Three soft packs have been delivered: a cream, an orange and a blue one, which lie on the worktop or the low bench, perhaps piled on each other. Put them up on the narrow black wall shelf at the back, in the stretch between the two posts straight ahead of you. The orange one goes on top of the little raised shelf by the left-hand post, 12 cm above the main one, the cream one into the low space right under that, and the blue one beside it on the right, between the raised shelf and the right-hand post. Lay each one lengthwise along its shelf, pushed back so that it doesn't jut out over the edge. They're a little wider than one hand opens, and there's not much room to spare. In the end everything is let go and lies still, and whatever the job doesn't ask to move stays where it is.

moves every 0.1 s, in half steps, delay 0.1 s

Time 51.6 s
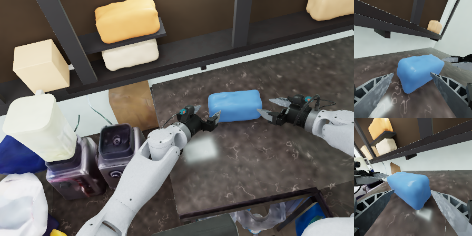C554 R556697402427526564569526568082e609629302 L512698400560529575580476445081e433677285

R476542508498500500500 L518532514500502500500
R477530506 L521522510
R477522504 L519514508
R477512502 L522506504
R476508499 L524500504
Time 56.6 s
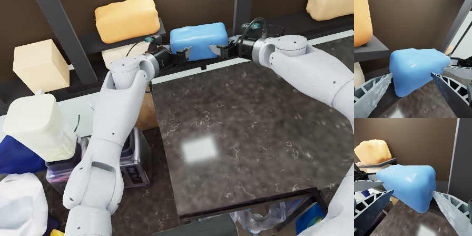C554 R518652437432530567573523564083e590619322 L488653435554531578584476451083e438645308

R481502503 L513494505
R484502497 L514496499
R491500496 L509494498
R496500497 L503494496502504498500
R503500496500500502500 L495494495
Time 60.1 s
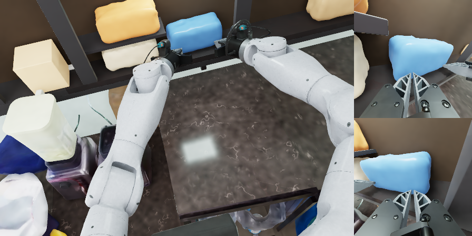C554 R517660449445535576583513554004e580622329 L488661442531533589595480474003e449648309

L500494500
L500494500
L500496500
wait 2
R501500492500498500505 L501498494500500500506
R503500486500498500505 L503498486500500500506
R510498471500500498515 L504500468500500500516
R520494461502502498513 L505508454498500500513
R524494450502500500523 L509508443498500498523
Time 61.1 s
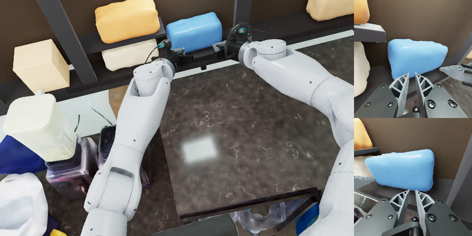C554 R516661443444535575583513555019e585621326 L489659436531532590595482474019e446654306

R528496446500500500517 L510506439498500498517
R530496447500502500525 L510506439498502500525
R530494449500502500517 L505506440498502500517
R531496453500502500524 L503504443498500500525
R533496455500502500517 L503506443498500500517
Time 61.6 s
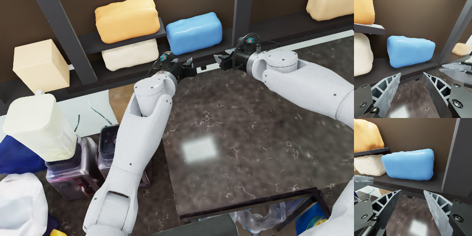C554 R521660430444535575583514555057e596620317 L491658422531532590595482474056e443666298

R530498459500500500522 L501506449498500498522
R527498462500500500514 L501506453498500498514
R523498474500502500512 L500508465498500500512
R517500483500502500506 L500508478498500500506
R512500492 L498508489
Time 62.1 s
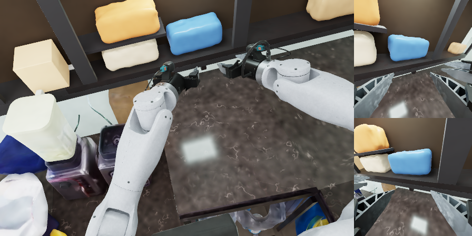C554 R525659422444535575582514555082e603620310 L491658413531531590595481474081e441673292

R509500498 L499508496e488498500
R506500501 L498508498e488496500
R506502501 L498506500
R506502501 L500506498
R504500501 L500506498
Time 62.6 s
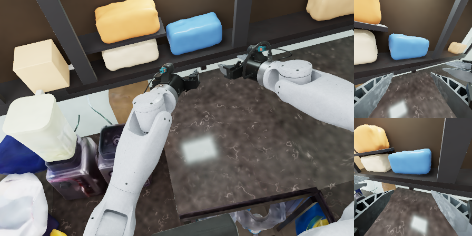C554 R526659422444535575583514555082e604620310 L491658412531532590595481474082e440673292

L500504500
L500504500
L500504500
L500504500
hold
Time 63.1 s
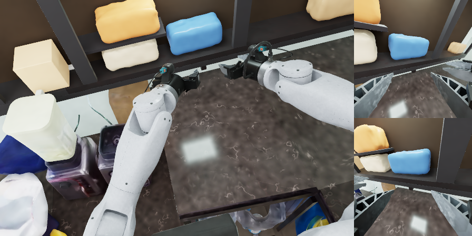C554 R526659422444535575583514554082e604620309 L491658412531532590595481474082e440673292

hold
hold
hold
hold
hold
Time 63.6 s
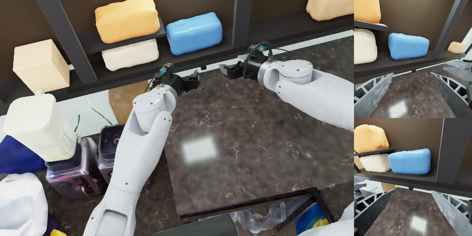C554 R526659422444535575583514554082e604620309 L491659412531532589595481474082e440673292

hold
hold
hold
hold
hold
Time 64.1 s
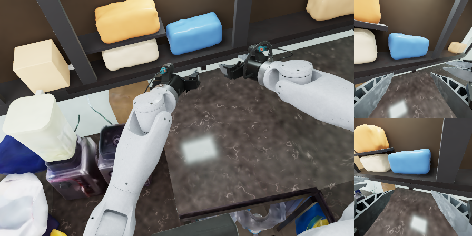C554 R526659422444535575583514554082e604620309 L491659412531532589595481474082e440673292

done
